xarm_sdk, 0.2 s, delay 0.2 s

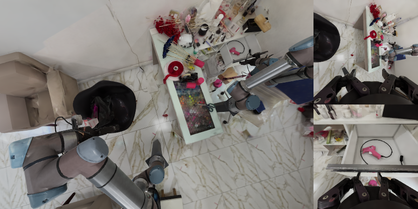R 294 -901 -58, 47 -15 -87, -31 -95 0, 60. L 439 437 534, -21 -53 -82, -31 -76 58, 88. Camera 361 221 1114, 8 -6 -99, -58 -81 0
right.set_servo_cartesian([293.8, -900.9, -58.1, -180.0, -29.5, -18.0])
right.set_gripper_position(581)
left.set_servo_cartesian([438.9, 437.0, 533.8, 144.9, -0.2, -22.1])
left.set_gripper_position(850)

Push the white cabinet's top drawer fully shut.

right.set_servo_cartesian([325.7, -911.7, -59.9, -180.1, -29.6, -17.9])
right.set_gripper_position(583)
left.set_servo_cartesian([438.8, 437.0, 533.9, 144.9, -0.1, -22.0])
left.set_gripper_position(847)
